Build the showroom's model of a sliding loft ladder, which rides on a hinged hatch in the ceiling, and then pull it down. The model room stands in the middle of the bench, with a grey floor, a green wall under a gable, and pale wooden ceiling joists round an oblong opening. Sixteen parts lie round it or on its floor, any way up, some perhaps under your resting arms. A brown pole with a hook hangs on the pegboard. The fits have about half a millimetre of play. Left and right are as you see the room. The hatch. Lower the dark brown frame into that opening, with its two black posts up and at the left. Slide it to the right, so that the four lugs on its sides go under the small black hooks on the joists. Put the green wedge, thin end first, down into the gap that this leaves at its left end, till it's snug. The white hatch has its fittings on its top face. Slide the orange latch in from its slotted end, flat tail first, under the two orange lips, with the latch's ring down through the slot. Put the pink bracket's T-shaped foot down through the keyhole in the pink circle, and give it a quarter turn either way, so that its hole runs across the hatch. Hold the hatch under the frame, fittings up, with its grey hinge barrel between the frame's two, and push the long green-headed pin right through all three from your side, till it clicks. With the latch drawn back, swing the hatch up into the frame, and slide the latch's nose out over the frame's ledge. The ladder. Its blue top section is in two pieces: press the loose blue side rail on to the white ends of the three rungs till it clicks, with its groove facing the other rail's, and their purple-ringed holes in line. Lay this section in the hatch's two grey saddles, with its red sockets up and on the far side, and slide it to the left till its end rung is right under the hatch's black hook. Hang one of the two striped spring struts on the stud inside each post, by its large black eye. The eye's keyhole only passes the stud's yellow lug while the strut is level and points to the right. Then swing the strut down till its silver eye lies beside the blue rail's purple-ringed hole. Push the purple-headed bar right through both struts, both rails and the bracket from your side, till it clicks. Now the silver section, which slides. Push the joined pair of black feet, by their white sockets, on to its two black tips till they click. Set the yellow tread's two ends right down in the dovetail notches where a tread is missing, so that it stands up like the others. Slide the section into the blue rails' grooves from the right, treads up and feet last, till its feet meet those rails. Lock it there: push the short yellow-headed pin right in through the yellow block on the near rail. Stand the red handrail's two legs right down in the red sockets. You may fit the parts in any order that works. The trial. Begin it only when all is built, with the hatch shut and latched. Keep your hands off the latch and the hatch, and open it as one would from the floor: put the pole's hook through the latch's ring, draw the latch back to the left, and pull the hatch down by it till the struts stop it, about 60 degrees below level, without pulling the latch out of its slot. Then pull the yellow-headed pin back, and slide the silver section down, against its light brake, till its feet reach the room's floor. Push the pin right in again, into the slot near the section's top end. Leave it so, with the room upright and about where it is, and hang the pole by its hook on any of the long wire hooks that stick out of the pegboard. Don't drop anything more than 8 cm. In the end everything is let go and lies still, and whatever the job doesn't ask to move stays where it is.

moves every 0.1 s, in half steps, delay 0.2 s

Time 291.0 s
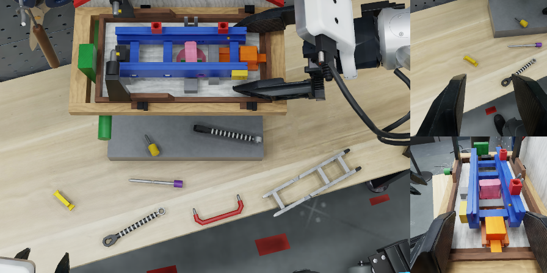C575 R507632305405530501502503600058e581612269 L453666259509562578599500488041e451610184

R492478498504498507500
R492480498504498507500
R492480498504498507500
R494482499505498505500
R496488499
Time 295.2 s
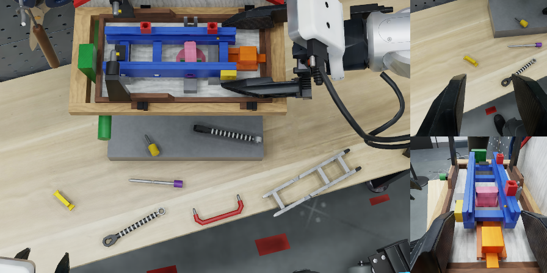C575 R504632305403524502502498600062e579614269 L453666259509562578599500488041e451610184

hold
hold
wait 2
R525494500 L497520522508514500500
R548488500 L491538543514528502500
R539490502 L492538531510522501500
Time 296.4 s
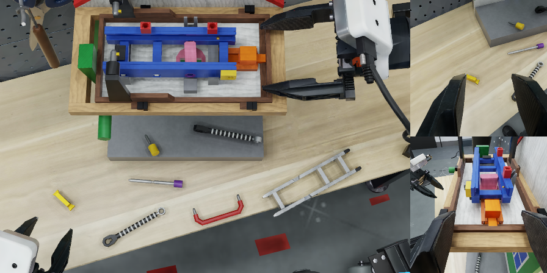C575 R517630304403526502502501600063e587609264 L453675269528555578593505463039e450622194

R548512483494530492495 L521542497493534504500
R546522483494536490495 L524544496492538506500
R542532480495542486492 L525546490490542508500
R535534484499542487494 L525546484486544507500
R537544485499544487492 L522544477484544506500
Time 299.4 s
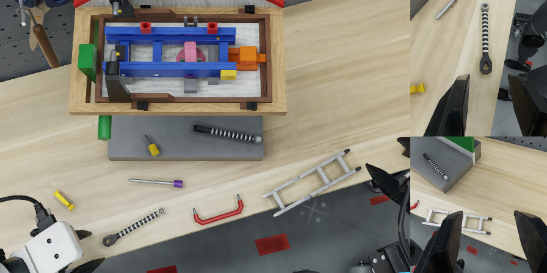C575 R554665287451560563579501561049e599600245 L463693262562571535550499413035e451632215

R502502499
hold
hold
L505510505
L508516508
L511522505
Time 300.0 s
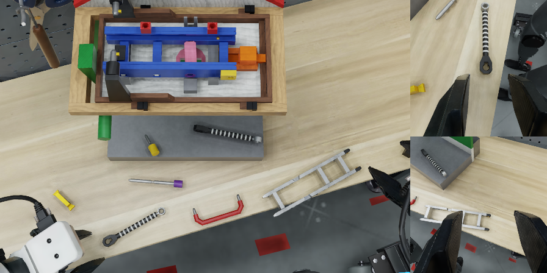C575 R554666287452561563579500561049e599600245 L463693263562570535550499413035e451632215

L509518496
L511514499
L512514501
L514516502
L514518502
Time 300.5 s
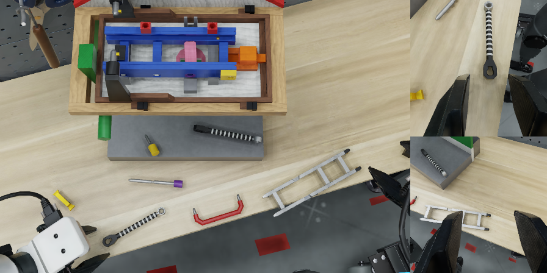C575 R554666286452561563579500561049e599600245 L464695264562570535550499414035e453634218

L512516501
L509512498
L505508495
L505504497
L505504497
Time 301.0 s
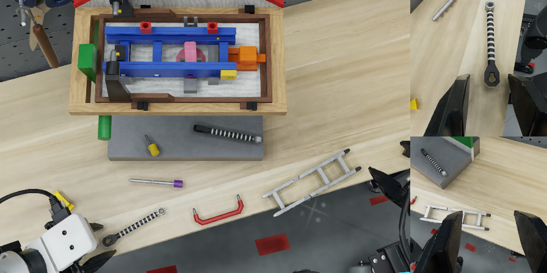C575 R554666286452561563579500561049e599600245 L466697265562571535550499414035e454635219

L505504497
L503504497
L502502499
hold
hold
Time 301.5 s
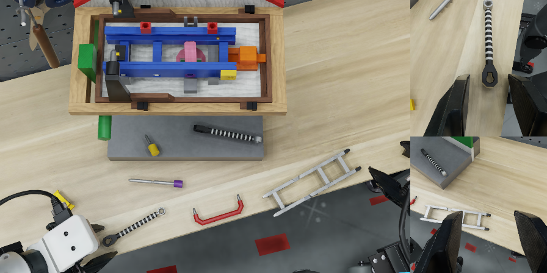C575 R554666286452561563579500561049e599600245 L466698265562571534550499413035e454635220

L502500500502500500466
L502500500500500500466
L502500500500500500481
L500500498500500500488
L500500500500500500488
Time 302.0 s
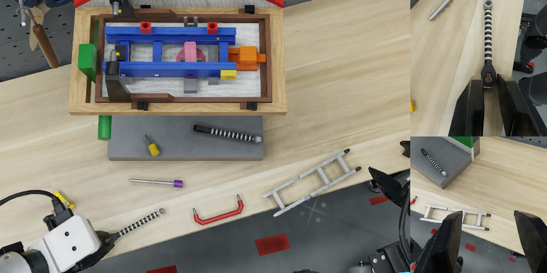C575 R554666286452561563579500561049e599600245 L466698265562571535550499413013e454635219

L500500500500500500488
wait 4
L501484496
L501470494
L503456497
L503452505
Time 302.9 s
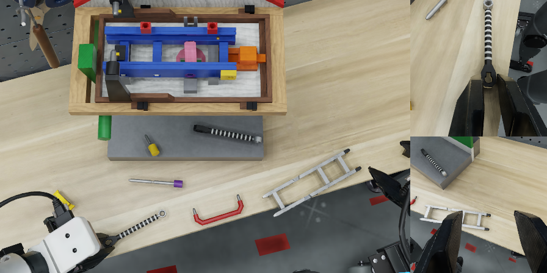C575 R554666286452561563579500561049e599600245 L466696262562572533549498413013e453634217

L508456510518500501490
L510460517534504503490
L509454523547506504490
L502448523548508504490
L500436525548508504490
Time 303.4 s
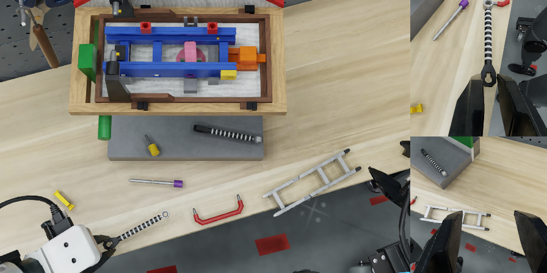C575 R554666286452561563579500561049e599600245 L468689263562568540548508413013e450630210

L498428524549508502490
L494416525549508502490
L490410524549508502490
L485402525549508502490
L483398527549508502490
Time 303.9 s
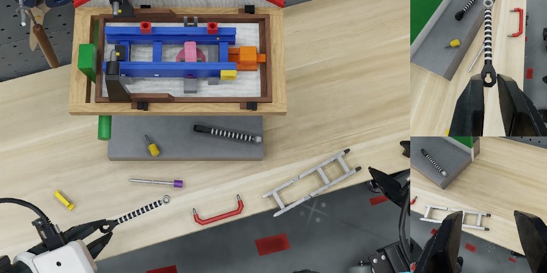C575 R554666286452561563579500561049e599600245 L468674268564550558542541419013e449628206

L480392528548510504490
L478388529548510506490
L478384529548510506490
L478384529548510508490
L479386532545508509490
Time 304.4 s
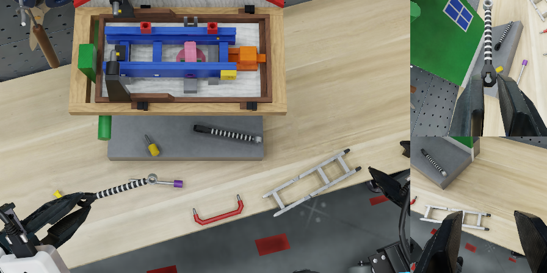C575 R554666286452561563579500561049e599600245 L465655273568533566534565432013e447624207

L479386534545506511490
L484388537545506511490
L487388542546504514490
L499398553546500514490
L508408564544498515490
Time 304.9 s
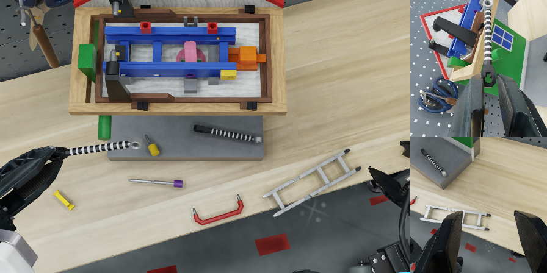C575 R554666286452561563579500561049e599600245 L463631282572515568524587456013e444621213

L523438570538496514490
L530464569530494512490
L533482564524494510490
L520486544516494508490
L518496535514496510490
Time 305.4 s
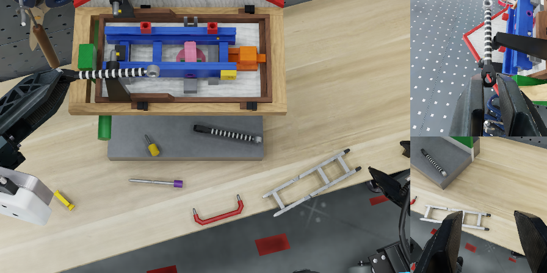C575 R554666286452561563579500561049e599600245 L469617296572502570514598483013e446623224

L521498530515498508490
L526498529515500508490
L519498523511498507490
L515496520511498505490
L509492515508498502490
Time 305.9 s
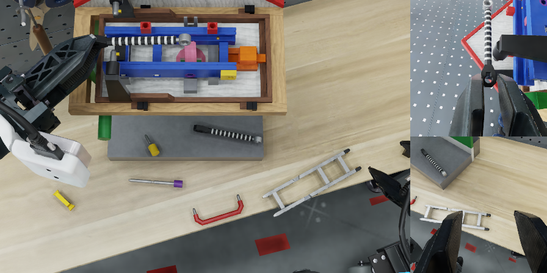C575 R554666286452561563579500561049e599600245 L476618304571501570506599492013e450626232

L505492512508498502490
L506492510508498502490
L507492512509500504490
L507494512509500504490
L507494512509500504490
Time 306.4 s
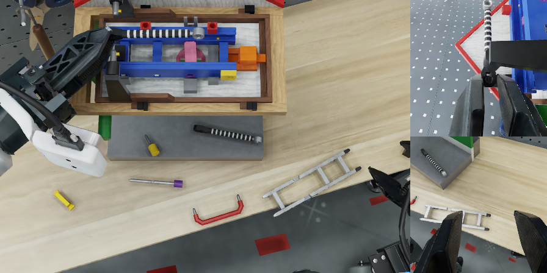C575 R554666286452561563579500561049e599600245 L478620306571501570503600495013e452627234

L506494508508500502490
L503488505506498500490
L500486502507498498490
L500484502507500498490
L500484502
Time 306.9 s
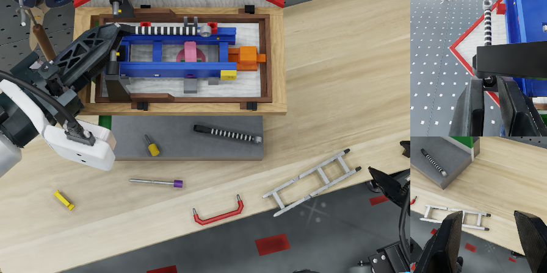C575 R554666286452561563579500561049e599600245 L480621307571502570500600498013e453627236

L500486502
L500490502
L500492500
L500494500
hold
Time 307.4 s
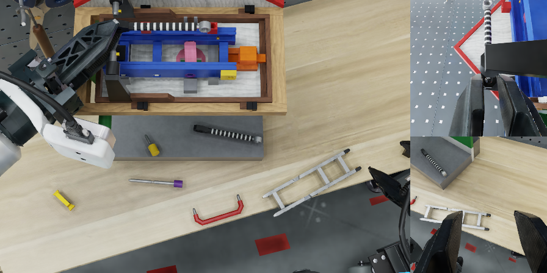C575 R554666286452561563579500561049e599600245 L479619308571500570501600500013e453627236

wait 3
L500500506498500500490
L501500513
L501504513
L502510507
L501510502
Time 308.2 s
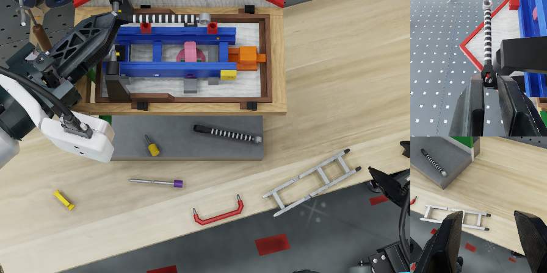C575 R554666286452561563579500561049e599600245 L479618310571498571502600501013e453626237

L502508500
L502508500
L502508500
L502508500
L500506500
hold
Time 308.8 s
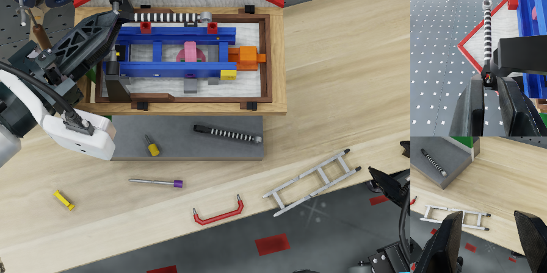C575 R554666286452561563579500561049e599600245 L480618310571500570501600500013e453626238

hold
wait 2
L499500504
L500500508
L501500511
L501498511
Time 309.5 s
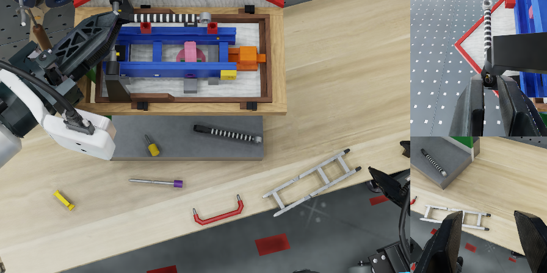C575 R554666286452561563579500561049e599600245 L480619310571500570501600499013e453626238

L500500506
hold
hold
hold
hold
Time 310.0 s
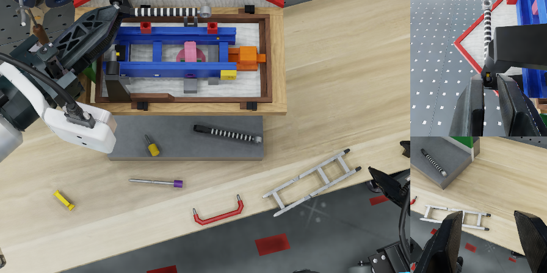C575 R554666286452561563579500561049e599600245 L480619311571500570501600499013e454625240

hold
L500500506499500504490
L501500513500500506490
L501500513500500508490
L500502506501500513490
L502502500499500520490
L504502499499502527490
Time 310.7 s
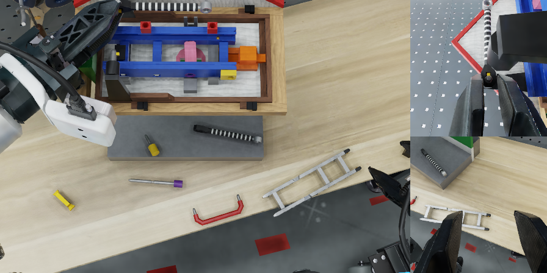C575 R554666286452561563579500561049e599600245 L480619313571503570497600499013e454623241

L504502499501502529490
L502502499501500527490
L502502499501500529490
L502500499499500529490
L502500499499500529490
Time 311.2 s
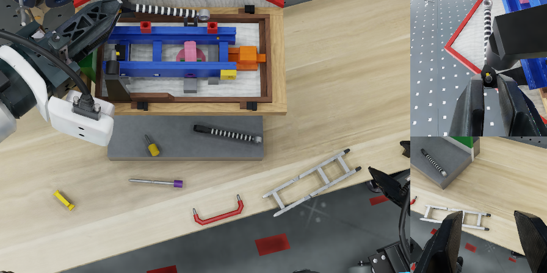C575 R554666286452561563579500561049e599600245 L480619313570515570479598500013e452621241

L500500498501500527490
L500500498501500527490
L500502498501500527490
L500500498501500527490
L500500498501500527490
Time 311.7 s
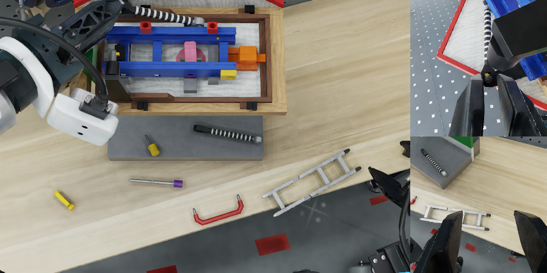C575 R554666286452561563579500561049e599600245 L480619313564531570458591499013e451618242

L500500498501500529490
L500500500499500518490
L500500500500500508490
hold
hold
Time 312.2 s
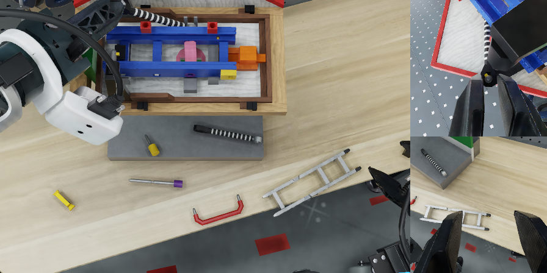C575 R554666286452561563579500561049e599600245 L480620313559540570444583500013e450616242

hold
L500500498500500500514
L500500498500500500513
L500500500500500500510
hold
hold
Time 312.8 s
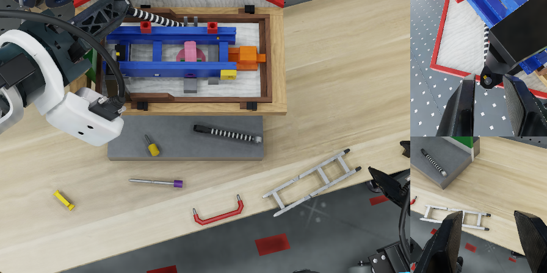C575 R554666286452561563579500561049e599600245 L480620313559541570443582500024e450616242

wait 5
L492494490
L486490482
L483486477
L492490483
L493492486
L491494485
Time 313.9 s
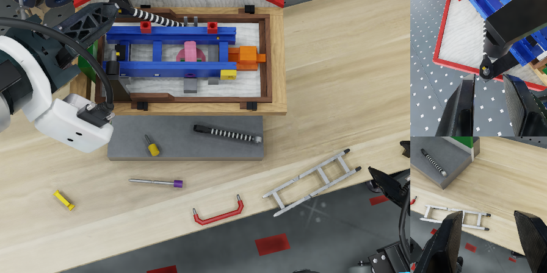C575 R554666286452561563579500561049e599600245 L477618310559540570444583499025e448615240

L487492484
L489492485
L489494485
L491496487
L494496490
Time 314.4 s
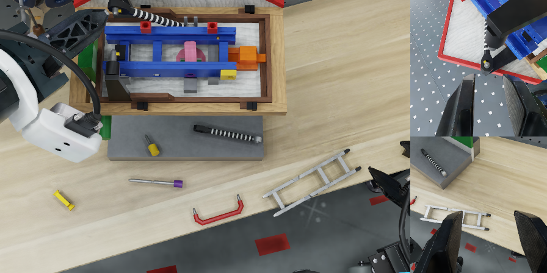C575 R554666286452561563579500561049e599600245 L475616308559540570444583499025e447615238

L497498495
L499500496
hold
hold
L496500499
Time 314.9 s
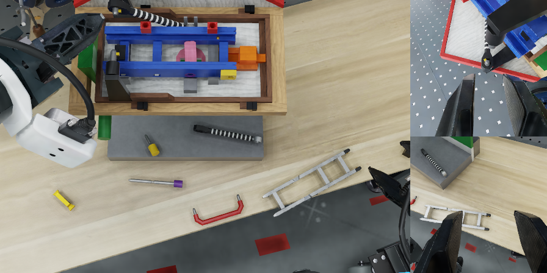C575 R554666286452561563579500561049e599601245 L475616307559540570444583500025e446614237

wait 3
R483518516502490500491 L490510489496494493500
R469536533503480503491 L481520479490488483500
R465548541504476501495 L480520474489486479500
R464550534503472497491 L486508474492486475500
R453550529500470494491 L488506472492484473500
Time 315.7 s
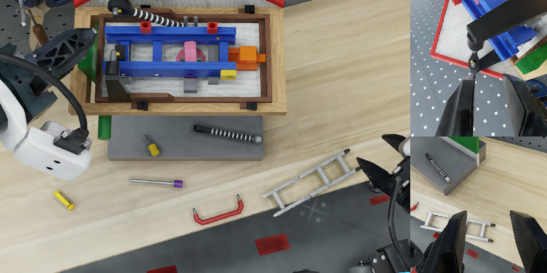C575 R549669291446558561575502566040e598607245 L472620304558541571449586493025e446616233

R462542521500474494495 L491502477495486478500
R459540514498472493493 L492500475494484476506
R449538514498466493494 L493504471492480473506
R460526512498474493500 L495502478493486480500
R465528508497474489500 L497498479493484478500
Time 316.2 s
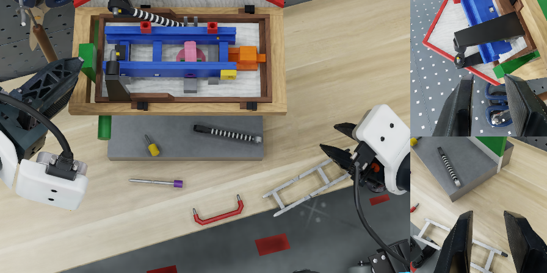C575 R538678296434558548559502580028e593619250 L470623298556536575467592480029e445621223

R453528507497470489500 L498508475490482473500
R440526509497462489500 L496518468486478467506
R447526507498462485500 L495514470486476466506
R455524505498462483500 L493516471484476467506
R456520501499462481500 L493518471484476467500
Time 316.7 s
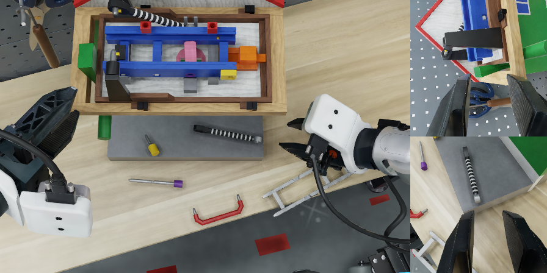C575 R524683298427563526535501594026e583625259 L468627291550533580493594466035e447625211

R477514502499478487500 L490522473483476469500
R495506503500490492500 L488528472481476468500
R501500504 L487530472481474470500
R497496505 L487532472479474470500
R496494509 L485534471481474470506
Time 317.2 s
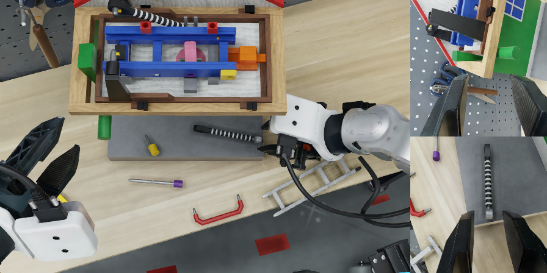C575 R519687297429569513519501598026e576626264 L466633284542534584524585454038e451628201

R494492509 L485536471481474470506
R495494505 L483538471479474470505
R497494503 L483536471481474470500
R497496503 L481540470481472470500
R498496501 L481542468480472472500
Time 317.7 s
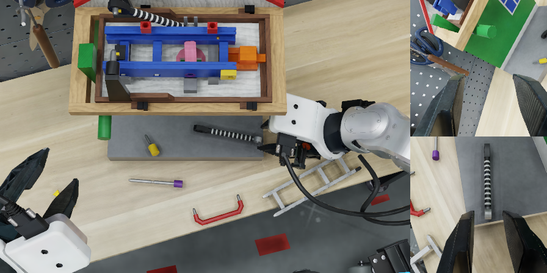C575 R518687298429569513519500598026e576626264 L462641278533539586552569449045e457630193

L483542469478472472500
L483542469478472472500
L484542467481470470500
L484544465481470470500
L486544466480470472500
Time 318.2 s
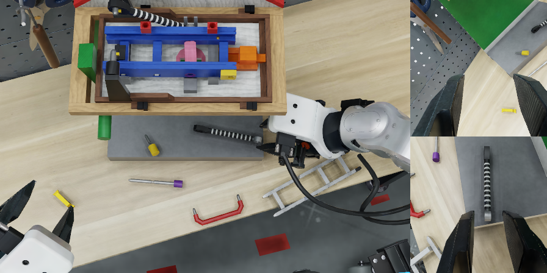C575 R518686298429569513518500598026e576626264 L458650271524546586575547454045e461630187

L486544466480470472500
L488542466480470472500
L490542466482472473500
L496530476486482482500
L497526479487482484500
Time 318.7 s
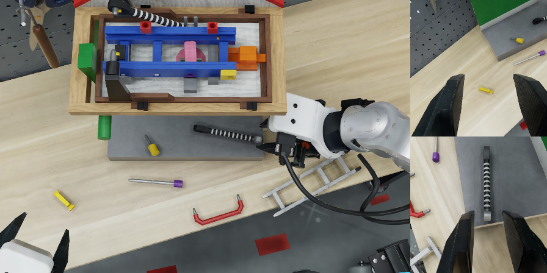C575 R518686298429569513518500598026e576626264 L455657266516552584591526467045e466630184

L495526478487482484500
L498526477487482484500
L501522482491486487500
L503520482491488487500
L503520482491488487500
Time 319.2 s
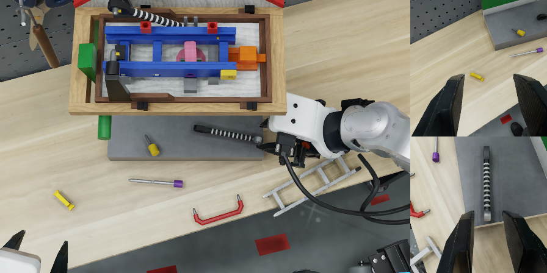C575 R518686298429569513518500598026e576626264 L453662262512557582597511478045e468631183

L503520482489486487500
L503520482489484487500
L504516484490488489500
L503512488493494494500
L504508491
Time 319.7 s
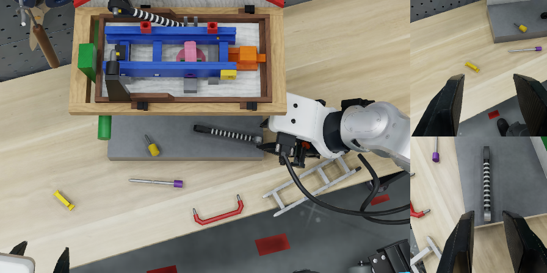C575 R518686298429569513518500598026e576626264 L453665260510560579599501487045e469632183

L504506493
L504506493
L504506493
L503504495
L503504497
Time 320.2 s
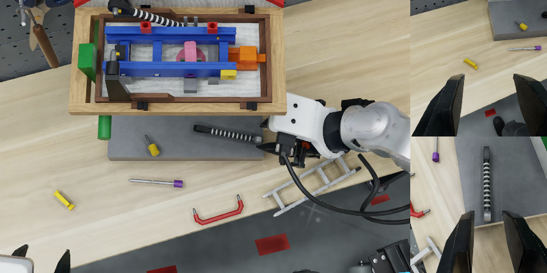C575 R518686298429569513518500598026e576626264 L453665259509561579599500488045e470632183

L502504499
L500502498
hold
hold
hold
